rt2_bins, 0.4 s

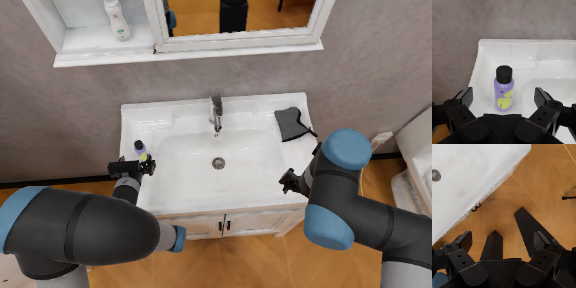R 329 -221 291, -2 1 -100, -67 -74 1, 85. L 592 267 86, 87 0 -50, 0 -100 0, 85. Camera 133 19 1005, 47 -4 -88, -9 -100 0

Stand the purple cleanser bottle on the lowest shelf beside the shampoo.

0 128 128 128 128 128 128 0 154 128 99 128 128 128 0
